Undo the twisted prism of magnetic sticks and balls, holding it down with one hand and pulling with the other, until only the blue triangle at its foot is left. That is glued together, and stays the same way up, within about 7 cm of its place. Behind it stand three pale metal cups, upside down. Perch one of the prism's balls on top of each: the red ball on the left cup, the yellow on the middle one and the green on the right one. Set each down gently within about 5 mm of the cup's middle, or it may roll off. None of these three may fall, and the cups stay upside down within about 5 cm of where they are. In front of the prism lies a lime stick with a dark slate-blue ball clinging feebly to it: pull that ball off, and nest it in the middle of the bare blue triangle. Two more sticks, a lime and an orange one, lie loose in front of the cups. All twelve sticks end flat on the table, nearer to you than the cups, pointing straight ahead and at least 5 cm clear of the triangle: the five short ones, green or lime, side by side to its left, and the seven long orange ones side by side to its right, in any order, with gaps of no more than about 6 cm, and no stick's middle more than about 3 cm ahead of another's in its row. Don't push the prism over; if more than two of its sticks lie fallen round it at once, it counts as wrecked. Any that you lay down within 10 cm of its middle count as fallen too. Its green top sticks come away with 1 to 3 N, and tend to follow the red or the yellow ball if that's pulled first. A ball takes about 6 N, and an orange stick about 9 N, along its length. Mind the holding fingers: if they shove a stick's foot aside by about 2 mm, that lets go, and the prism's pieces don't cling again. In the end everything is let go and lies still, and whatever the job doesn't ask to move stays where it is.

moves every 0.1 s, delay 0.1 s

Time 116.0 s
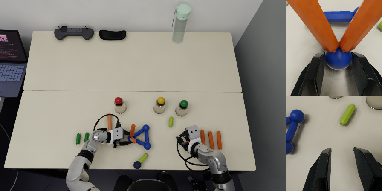C565 R531738313452565559587528540031e566715251 L481751314587549507508501400034e433713269

R422486505513470523500
R424489506512471523500
R426492505512471522500
R440496504510475519500
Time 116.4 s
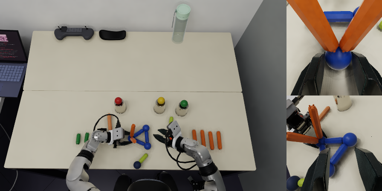C565 R508734316422541547562540568032e561719258 L481751314587549507508501400034e433713269

R453499503509478516500
R474500502506487509500
R487498501504494504500
R495496500502498502500
